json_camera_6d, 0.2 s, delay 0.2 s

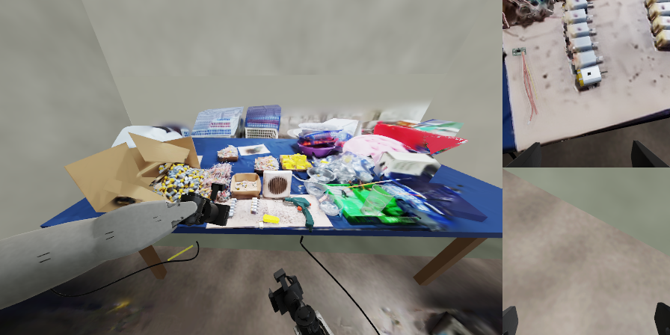R 126 524 628, -24 20 95, 89 -34 29, 89. L -120 183 544, 16 38 91, 97 11 -22, 58. Base. Camera 520, 0 -87 -48
{"right": {"position": [0.126, 0.524, 0.628], "rotation": [-0.380, -0.920, 0.099, 0.894, -0.337, 0.295], "gripper": 0.089}, "left": {"position": [-0.120, 0.183, 0.544], "rotation": [0.185, -0.918, 0.351, 0.970, 0.112, -0.218], "gripper": 0.058}, "base": [0.000, 0.000, 0.000]}

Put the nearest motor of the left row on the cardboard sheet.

{"right": {"position": [0.126, 0.524, 0.628], "rotation": [-0.379, -0.920, 0.099, 0.894, -0.337, 0.295], "gripper": 0.089}, "left": {"position": [-0.110, 0.200, 0.565], "rotation": [0.173, -0.916, 0.361, 0.973, 0.102, -0.208], "gripper": 0.058}, "base": [0.000, 0.000, 0.000]}
